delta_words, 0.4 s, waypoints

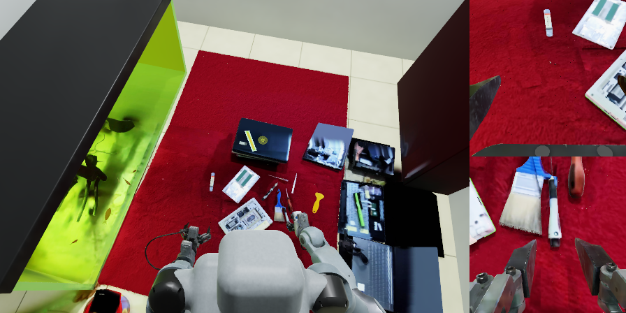R 326 1462 325, -8 90 43, 98 0 18, 38. L -154 1338 284, 14 61 78, 99 -2 -16, 101. Camera 1538, 1 90 44, 100 -1 0

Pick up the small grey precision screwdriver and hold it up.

R left 1 down 7 away 4 tipaway 0
